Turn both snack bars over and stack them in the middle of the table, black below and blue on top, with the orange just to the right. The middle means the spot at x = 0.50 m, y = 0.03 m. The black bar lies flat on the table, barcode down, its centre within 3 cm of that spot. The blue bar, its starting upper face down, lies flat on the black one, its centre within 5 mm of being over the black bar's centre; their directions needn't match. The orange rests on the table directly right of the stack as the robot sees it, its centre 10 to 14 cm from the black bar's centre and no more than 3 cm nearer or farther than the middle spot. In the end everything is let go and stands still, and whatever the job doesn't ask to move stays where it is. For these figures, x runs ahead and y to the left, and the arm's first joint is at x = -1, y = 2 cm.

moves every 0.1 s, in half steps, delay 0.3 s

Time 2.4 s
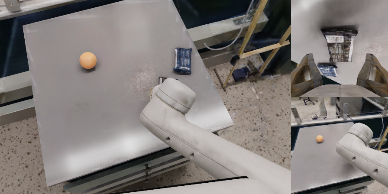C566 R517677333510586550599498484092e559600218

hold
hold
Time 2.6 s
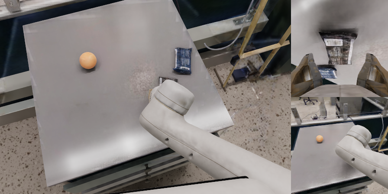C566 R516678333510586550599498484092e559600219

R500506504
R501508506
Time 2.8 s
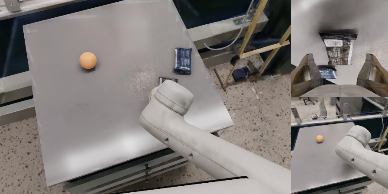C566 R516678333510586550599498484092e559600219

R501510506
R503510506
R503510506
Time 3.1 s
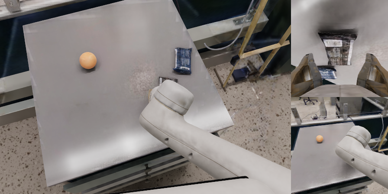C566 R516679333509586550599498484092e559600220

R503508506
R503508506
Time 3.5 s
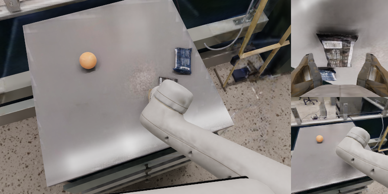C566 R516681335509586550599498484092e560600221

R503508506
R503510508
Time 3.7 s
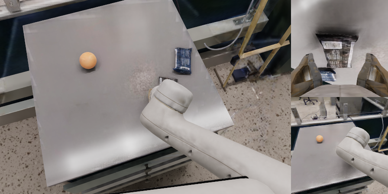C566 R516681335509586550599498484092e560600222

R503506506
R504506504
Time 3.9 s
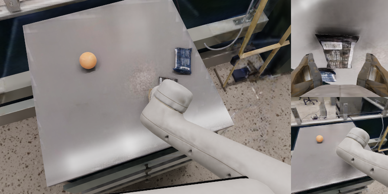C566 R516682336509586550599498484092e560600223

R503506506
R503510506
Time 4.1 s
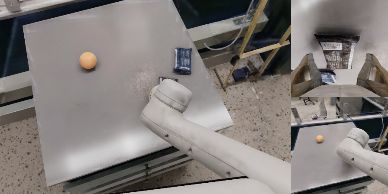C566 R516683336509586550599498484092e560601223

R504508504
R504506504
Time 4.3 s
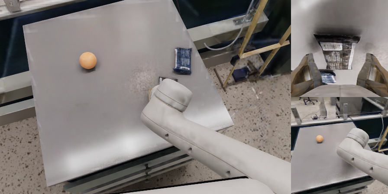C566 R516683337509586550599498484092e560601224

R503506506
R503508508
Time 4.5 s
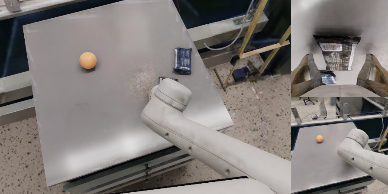C566 R516684337509586550599498484092e560601224

R503506506
R503508506
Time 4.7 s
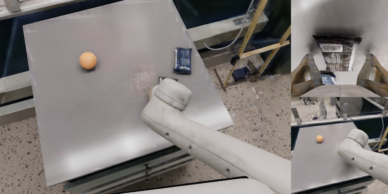C566 R517685338509586550599498484092e560601225

R500500500
R500500500
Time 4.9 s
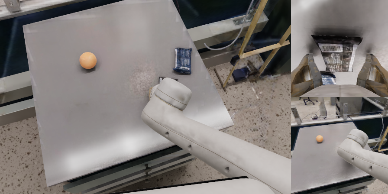C566 R517685338509586550599498484092e560601226

hold
hold
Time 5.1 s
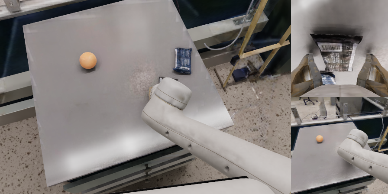C566 R517685339509586550599499484092e560601226

hold
hold
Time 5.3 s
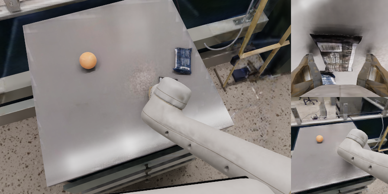C566 R516685339509586550599498484092e560601226

R504500496500500500484
R507498495500500500484
R509500495500500500460
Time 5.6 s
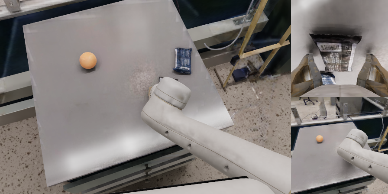C566 R516685339509586550599498484092e560601226

R506500497500502500460
R506502497500502500460
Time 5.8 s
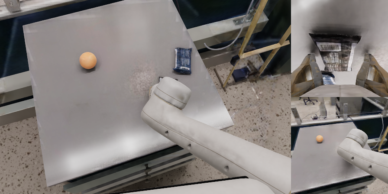C566 R516685338509586550599499485078e560601226

R506504497500502500460
R506504499500500500460
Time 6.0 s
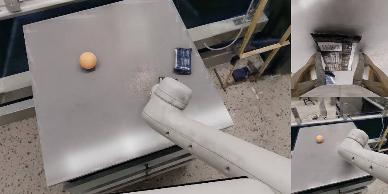C566 R516685338509586550599499485050e560601225

R504504498500500498460
R498480498
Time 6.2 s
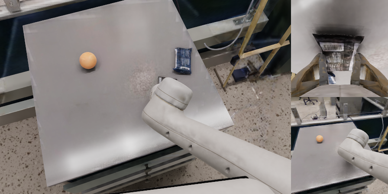C566 R516685338509586550599499484050e560601225

R494458497498502500490
R469432505505516531490
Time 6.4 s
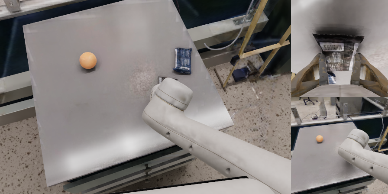C566 R517685338509586551599499484050e560601225

R453422509512532560490
R461432508509538569490
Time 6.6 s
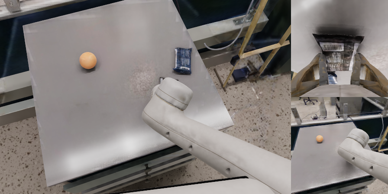C566 R517683337510587549599498484050e560601225

R465450507505538573490
R465462507499538574490
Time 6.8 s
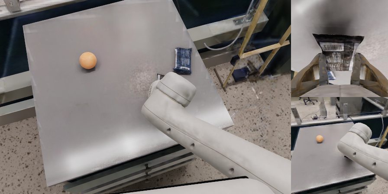C566 R513677338501587550596513476050e560601222

R465468505493538572490
R465472507487534573490
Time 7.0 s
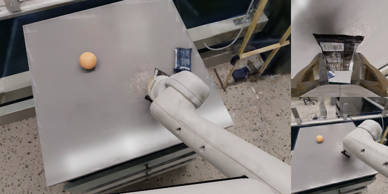C566 R507671338481583553581543461050e560600216

R461478506482532575490
R461484506476528574490
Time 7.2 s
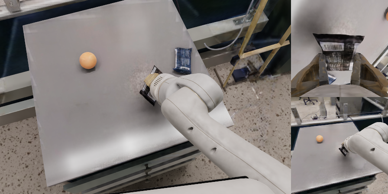C566 R505668338471579554566557452050e560600214

R459488506473524572490
R463490508469522573490
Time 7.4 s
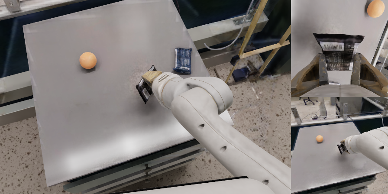C566 R501666339456572554542569441050e560600212

R463492506465520573490
R469498509459516570490
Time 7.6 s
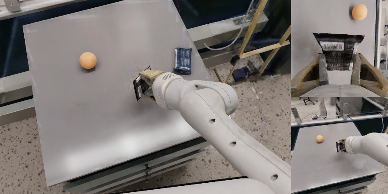C566 R496665339443564552517571432050e562601213

R469500509457510570490
R471504507453506570490
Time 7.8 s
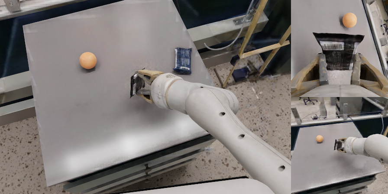C566 R491664339429551549488560421050e565604217

R475508506451502567490
R481518506461500552490
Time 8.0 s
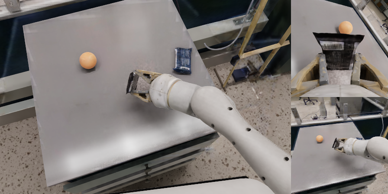C566 R488664339422542546476547415050e569607220

R485526507470498539490
R491514505484498520490
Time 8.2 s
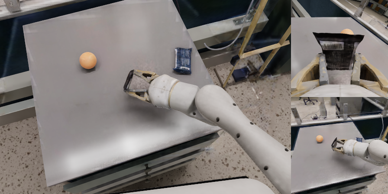C566 R485664339413530540466524409050e575613226

R496504504495500506490
R498494504
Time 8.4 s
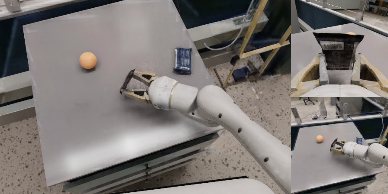C566 R482667339408518536464503407050e582621232

R500494504
R498492504
